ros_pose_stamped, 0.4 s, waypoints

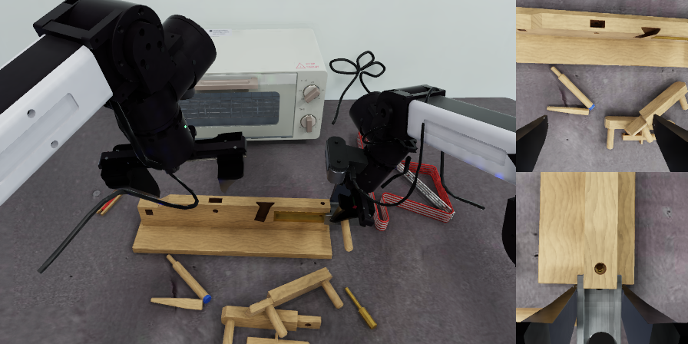R 434 -123 61, 3 39 -92, 100 -8 0, 33. L 335 109 227, 23 -12 -97, -4 -99 12, 88. Camera -38 32 606, 73 -3 -69, -3 -100 0
right_pose: {position: {x: 0.4336, y: -0.1232, z: 0.0608}, orientation: {x: -0.719, y: -0.666, z: -0.145, w: 0.137}}
right_gripper: {position: 0.0326}
left_pose: {position: {x: 0.3349, y: 0.1092, z: 0.2270}, orientation: {x: 0.991, y: -0.015, z: 0.115, w: 0.061}}
left_gripper: {position: 0.0878}

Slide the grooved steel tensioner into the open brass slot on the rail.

right_pose: {position: {x: 0.4365, y: -0.0907, z: 0.0611}, orientation: {x: -0.722, y: -0.663, z: -0.144, w: 0.136}}
right_gripper: {position: 0.0000}
left_pose: {position: {x: 0.3349, y: 0.1091, z: 0.2269}, orientation: {x: 0.991, y: -0.015, z: 0.115, w: 0.061}}
